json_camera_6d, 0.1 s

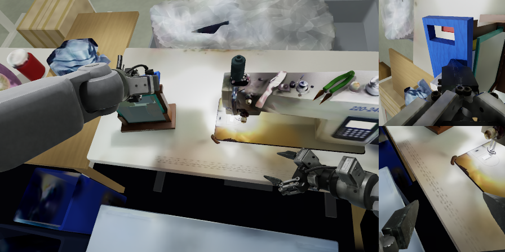R 235 111 715, -54 -9 84, 57 -77 29, 78. L -141 -131 786, 13 -21 97, 9 98 19, 0. Camera 870, -16 -44 -88
{"right": {"position": [0.235, 0.111, 0.715], "rotation": [-0.622, -0.630, -0.465, 0.568, -0.772, 0.286], "gripper": 0.078}, "left": {"position": [-0.141, -0.131, 0.786], "rotation": [0.987, -0.062, -0.150, 0.091, 0.977, 0.195], "gripper": 0.000}}

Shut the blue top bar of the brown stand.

{"right": {"position": [0.235, 0.111, 0.715], "rotation": [-0.622, -0.630, -0.464, 0.569, -0.772, 0.285], "gripper": 0.078}, "left": {"position": [-0.136, -0.122, 0.799], "rotation": [0.987, -0.061, -0.149, 0.089, 0.978, 0.189], "gripper": 0.000}}
